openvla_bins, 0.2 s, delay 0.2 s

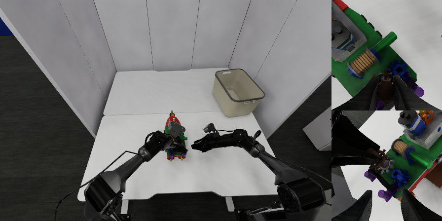R 151 177 764, -80 26 54, 50 -20 84, 35. L 60 170 785, 35 24 91, 78 46 -42, 17. Camera 929, -3 -65 -76

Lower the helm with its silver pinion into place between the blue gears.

128 128 128 128 128 128 90 128 128 129 128 127 129 1
